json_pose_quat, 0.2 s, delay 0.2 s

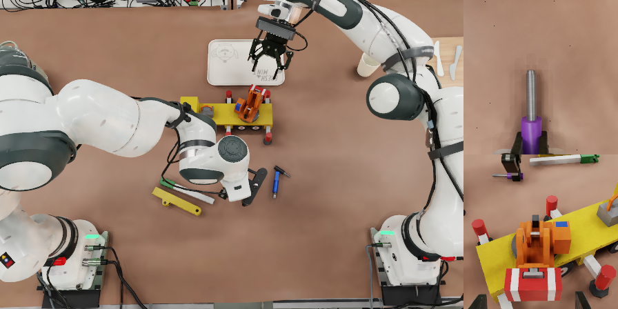R 538 -95 143, -65 32 -69, 44 90 1, 74. L 174 22 13, -2 2 -100, -87 49 3, 16. Camera -86 10 1033, 35 1 -94, -1 -100 -1
{"right": {"position": [0.538, -0.095, 0.143], "rotation": [0.386, -0.204, -0.895, -0.092], "gripper": 0.074}, "left": {"position": [0.174, 0.022, 0.013], "rotation": [0.001, 0.504, -0.864, -0.014], "gripper": 0.016}}

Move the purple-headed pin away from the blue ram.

{"right": {"position": [0.538, -0.096, 0.142], "rotation": [0.387, -0.204, -0.895, -0.091]}, "left": {"position": [0.175, 0.023, 0.013], "rotation": [-0.007, 0.507, -0.862, -0.006], "gripper": 0.000}}
